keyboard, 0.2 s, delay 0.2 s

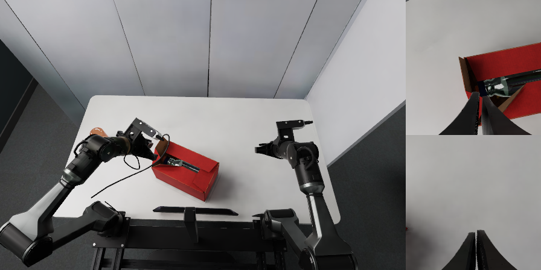R 254 720 382, -3 85 53, 100 0 6, 0. L -190 704 385, 35 80 49, 83 -2 -56, 0. Camera 978, 0 86 51, 100 0 0

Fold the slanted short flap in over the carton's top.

L> a3 f18 w19 k3 q2
